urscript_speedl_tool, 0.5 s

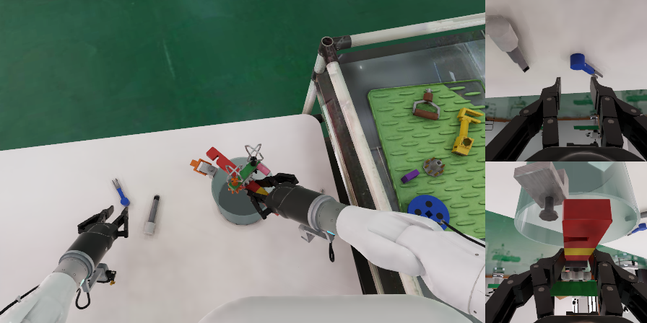R 27 873 311, -53 71 47, -67 -1 -74, 26. L -322 978 285, 6 72 69, -100 0 8, 33. Camera 1037, 0 92 40, 100 0 0

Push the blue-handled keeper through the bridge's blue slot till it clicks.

speedl(in_tool([0.000, 0.000, 0.000, 0.00, 0.00, 0.00]), a=5) # right
rq_move(255) # right
speedl(in_tool([0.010, 0.004, 0.028, -0.06, -0.01, -0.08]), a=5) # left
rq_move(168) # left
